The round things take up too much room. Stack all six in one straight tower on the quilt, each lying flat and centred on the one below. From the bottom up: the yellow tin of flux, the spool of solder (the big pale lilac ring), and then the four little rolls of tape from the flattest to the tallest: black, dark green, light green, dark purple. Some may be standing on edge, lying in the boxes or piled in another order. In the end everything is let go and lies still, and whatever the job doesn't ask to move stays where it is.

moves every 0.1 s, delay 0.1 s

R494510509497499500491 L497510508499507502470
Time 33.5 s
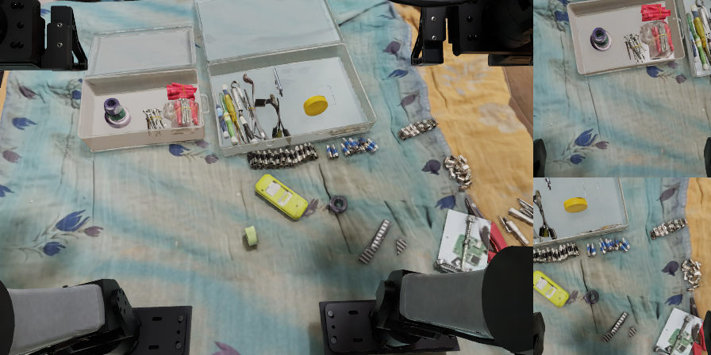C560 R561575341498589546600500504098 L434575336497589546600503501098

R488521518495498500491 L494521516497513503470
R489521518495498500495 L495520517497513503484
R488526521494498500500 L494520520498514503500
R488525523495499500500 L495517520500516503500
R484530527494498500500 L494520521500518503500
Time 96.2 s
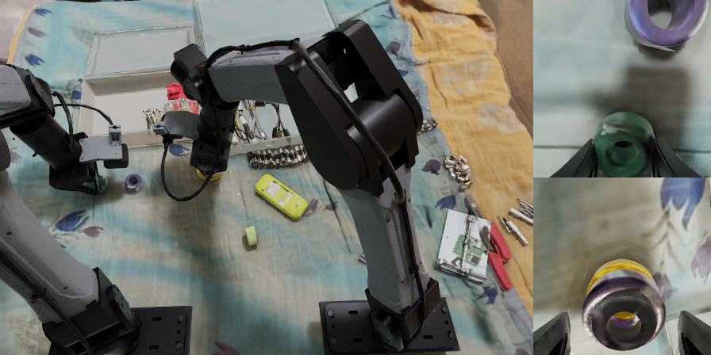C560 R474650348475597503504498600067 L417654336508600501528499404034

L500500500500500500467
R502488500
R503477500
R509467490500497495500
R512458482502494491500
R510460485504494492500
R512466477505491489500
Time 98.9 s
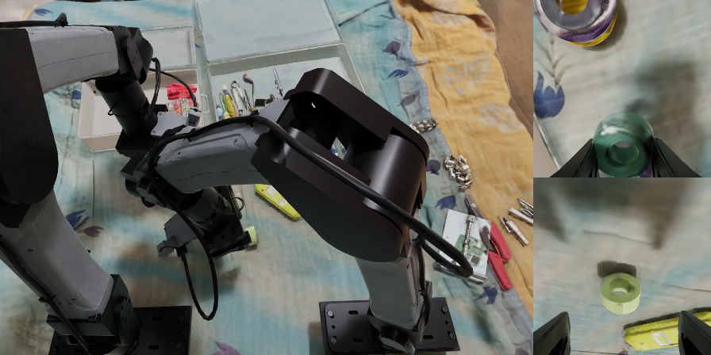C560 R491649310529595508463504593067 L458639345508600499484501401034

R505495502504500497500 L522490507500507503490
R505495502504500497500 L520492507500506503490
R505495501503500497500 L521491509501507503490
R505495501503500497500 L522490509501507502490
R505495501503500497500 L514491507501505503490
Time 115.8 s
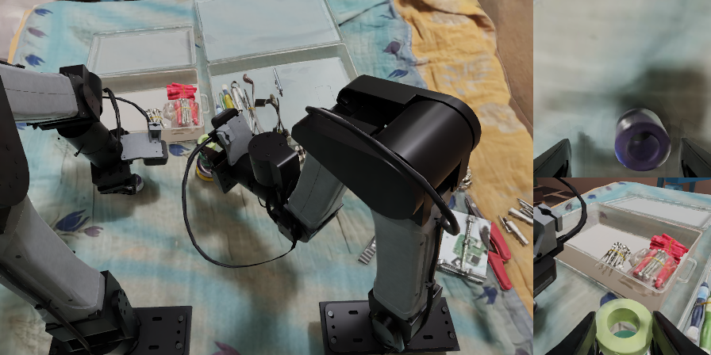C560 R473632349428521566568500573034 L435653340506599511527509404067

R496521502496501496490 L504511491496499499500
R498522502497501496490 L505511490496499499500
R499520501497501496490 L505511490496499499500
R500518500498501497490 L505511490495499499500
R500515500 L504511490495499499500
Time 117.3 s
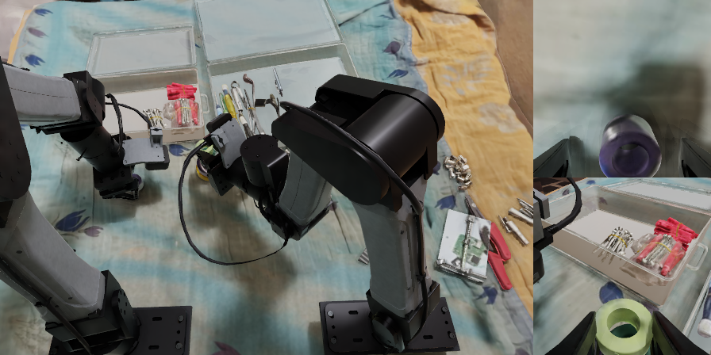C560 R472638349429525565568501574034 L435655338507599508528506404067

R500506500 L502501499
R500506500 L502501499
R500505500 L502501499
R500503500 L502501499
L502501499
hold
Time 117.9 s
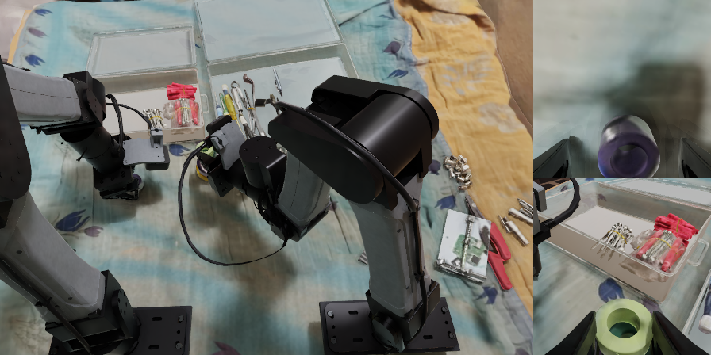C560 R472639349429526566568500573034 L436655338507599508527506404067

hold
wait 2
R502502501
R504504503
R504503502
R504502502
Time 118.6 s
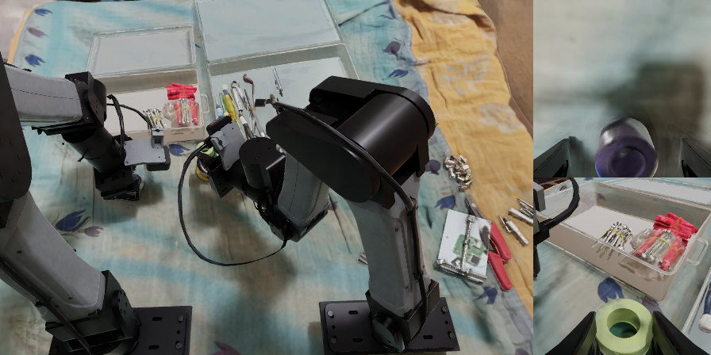C560 R472641349430526566568500573034 L436656338507599508528506404067

R502499501
R502499501
R502500501
R502500501
R502500501
R502500501
R502500501
R502500501
R502500501
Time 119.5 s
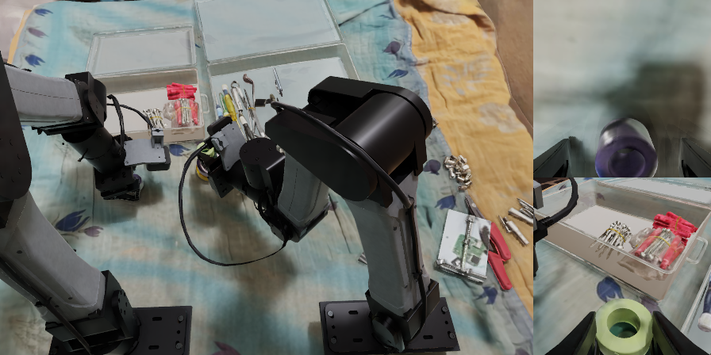C560 R472640350430526566569500573034 L436656338507599508528506404067

hold
hold
hold
hold
hold
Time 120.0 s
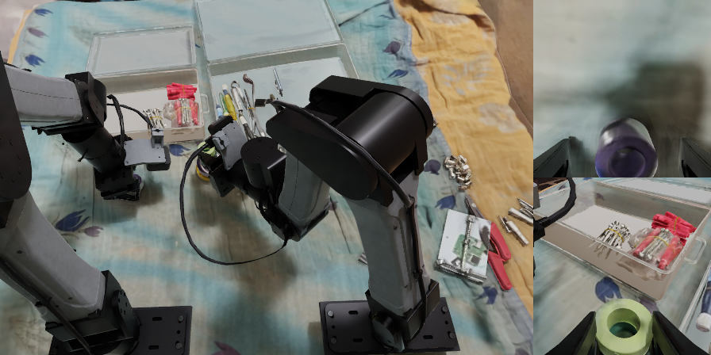C560 R472640350429526566568500573034 L436656338507599508528506404067

hold
R501500500500500500531 L500500500500500500460
R501500500500500500531 L500500500500500500460
R501500500500500500527 L500500500500500500460
L500500500500500500469
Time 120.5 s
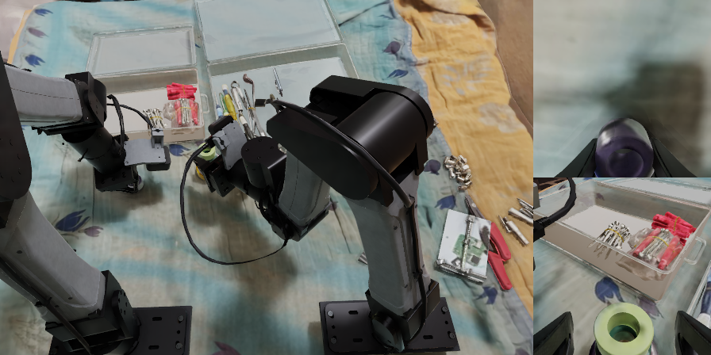C560 R472640350429526566568500573064 L436656338507599508528506404031

L500500500500500500470
L500500500500500500470
hold
R506493494 L500489500
R511486489 L500477500
R515479485499501499500 L500463500
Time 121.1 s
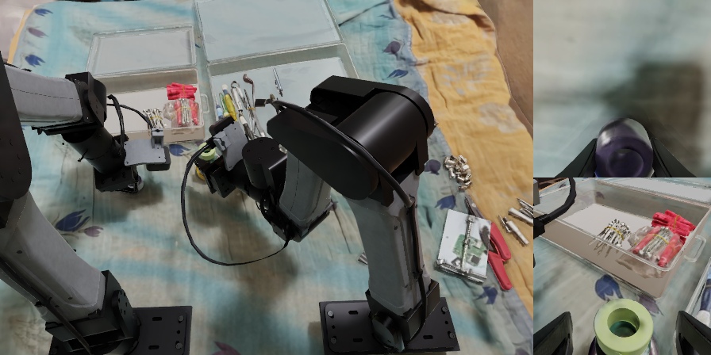C560 R475639348430527566568500573064 L436654337507600506528504404031

R515474485498501498500 L500450504501501500490
R513482487497502497500 L499451505
R514493486494502494500 L506453502500502500490
R515502484492503492500 L512455498498503500490
R517504484491503491500 L515454498498503500490
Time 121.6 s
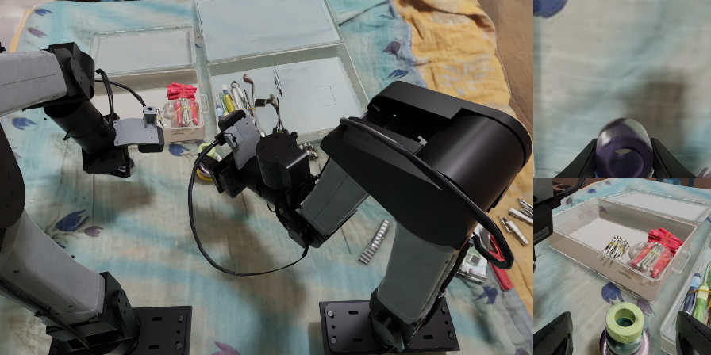C560 R479629343430527566568500573064 L437640339507599507526505403031

R518503483491504492500 L523458502
R517505481491504491500 L530464503499500500490
R517508480491504491500 L534471503
R517509480491503491500 L536478505499499500490
R518510481490504491500 L536484508
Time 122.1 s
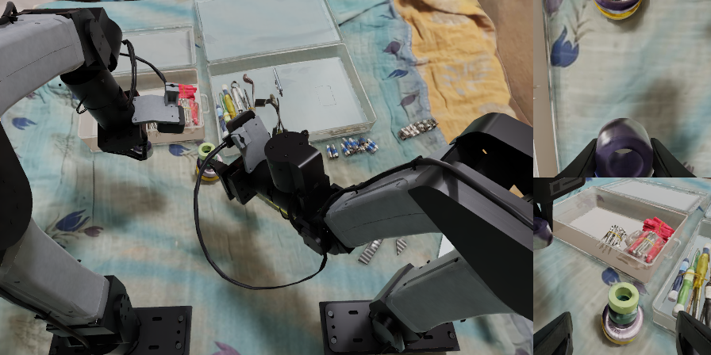C560 R485625337433535566570499571064 L452628342508599506520504402031

R518510481490504491500 L537490510499498500490
R517510480491504492500 L536495511
R517512481492504492500 L531497511499497501490
R517514483492504492500 L525497510
R515512486493503493500 L519496510501497501490
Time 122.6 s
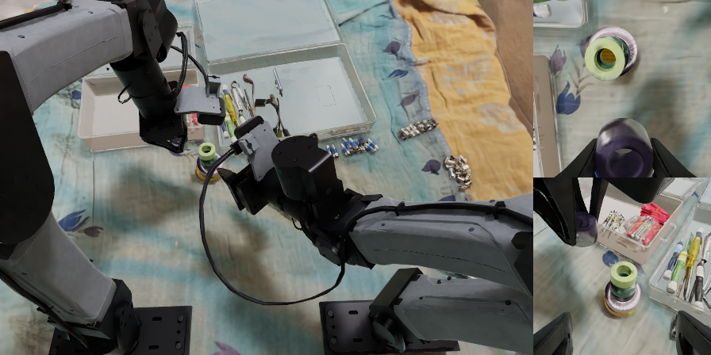C560 R489624332436541566571498570064 L466628344509600504518502402031

R512511489494503495500 L512495509501497501490
R508510491495503496500 L508498509
R506510494495502497500 L507499509
R504507495496502498500 L506501509
R504505497497502499500 L506501510
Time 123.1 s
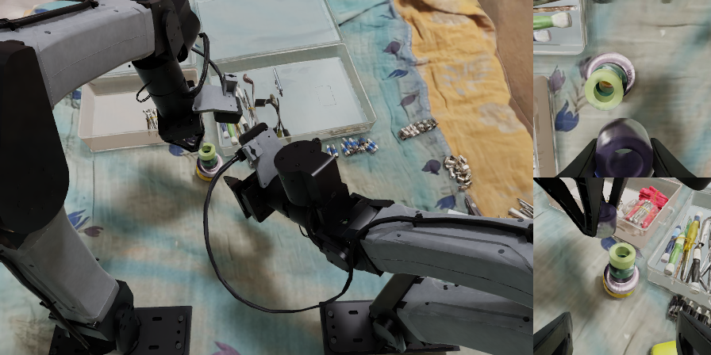C560 R492626330439546564572498570064 L471629345509600502520500402031

R503503497498502499500 L506500511503500501490
R503503497498502499500 L506500512504500501490
R503503498498502499500 L506500512504500501490
R503503498 L504498512504499501490
R503502498 L501497510503499501490
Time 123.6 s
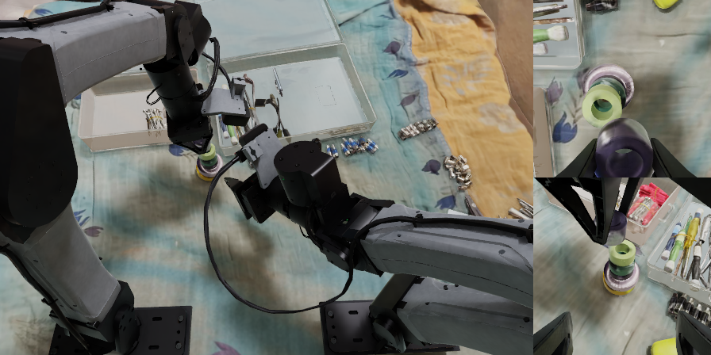C560 R492626329439546564572498570064 L474631346509600502519500402031

R503502498 L499496510503499501490
R503502498 L499495509503499501490
R502502498 L499495509503499501490
R502502498 L499495509503499501490
R502502498 L499495510503499501490
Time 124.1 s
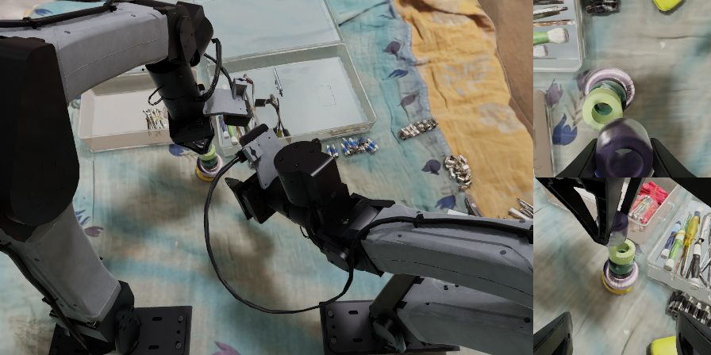C560 R492626329439546564572498569064 L474631346509600502519500402031

R501501498 L499495509503499501490
R501501498 L498496508
R501501498 L498498506
R501501498 L498498506
R501501498 L498498505
R501501498 L498497506
R501501498 L498497505
R501501498 L498497506
L498497505
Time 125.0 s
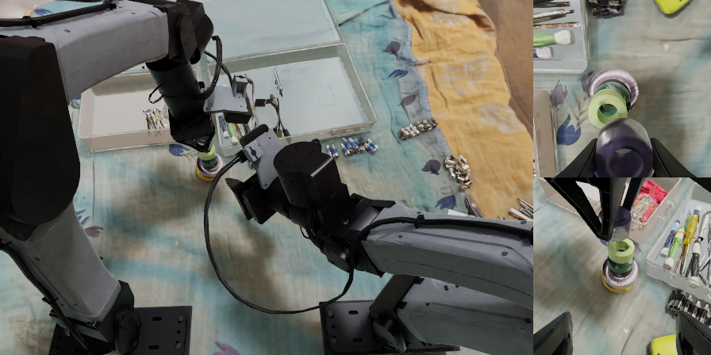C560 R492626329440547565572498569064 L474631347509600503520501402031

L498497505
L498497505
L498497506
L498497506
L498498505
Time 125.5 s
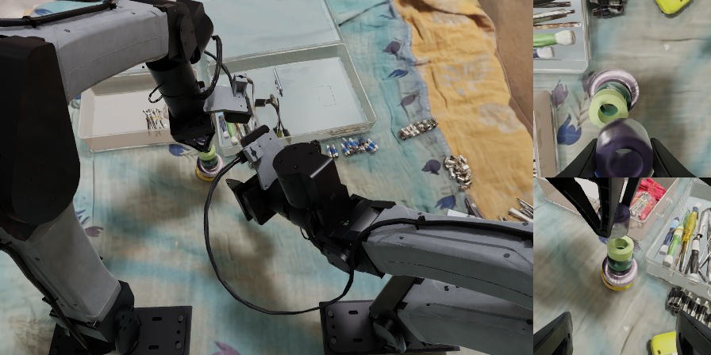C560 R492627329440547565573498568064 L474630347509600504520502402031

L498499504
L498499504
L497504505
L496510507
L496514507
L496516506
L495516503
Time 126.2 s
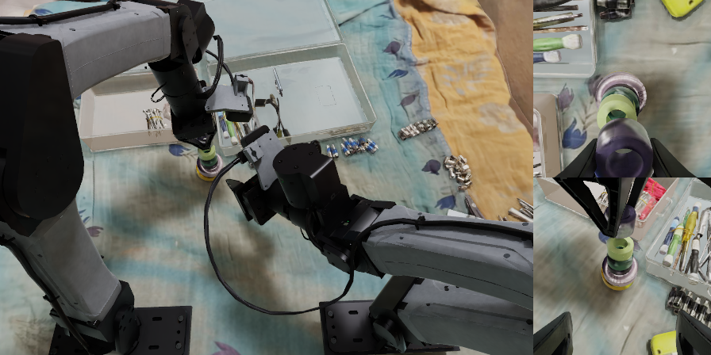C560 R492627329440547565573498568064 L475633349509599505520503402031

L495515502
L495512502
L495511501
L494512501
L494513500
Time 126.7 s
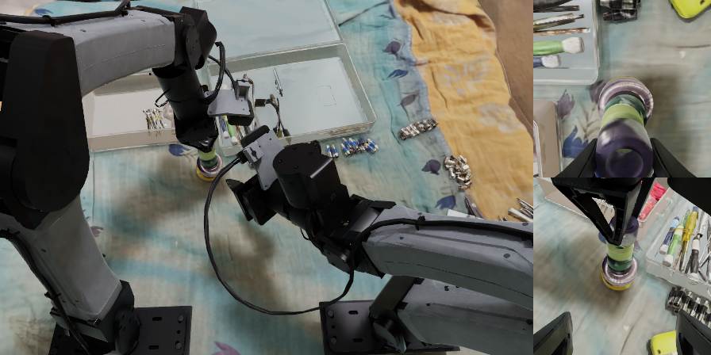C560 R492627329440547565573498568064 L475636350510599505520503402031

L494512499
L494509499
L494506499
L494505499
L494505498
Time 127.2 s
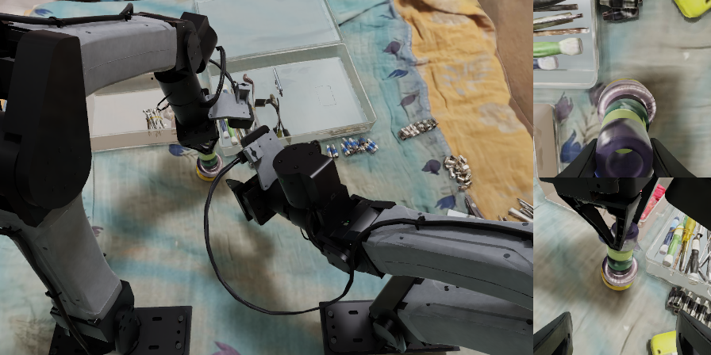C560 R492627329440547565573498568064 L475638350510599505520503402031

L494505498
L494505498
L494505498
L494505498
L494505498
L494504498
L495503499
L497501500
hold
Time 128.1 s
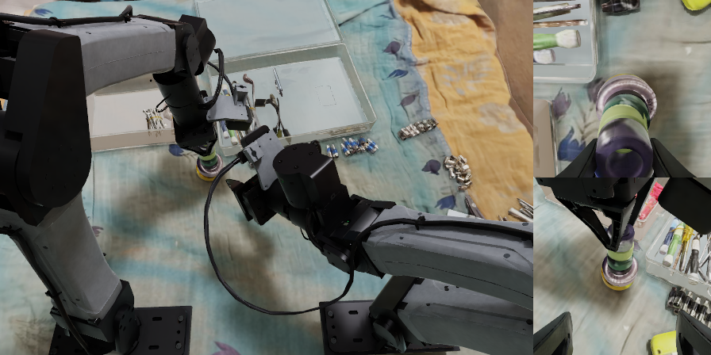C560 R492627329440547565573498568064 L474639350508600505520503402031

hold
L499500500500501500532
L499500500500501500532
L500500499500501500527
L500500499
hold
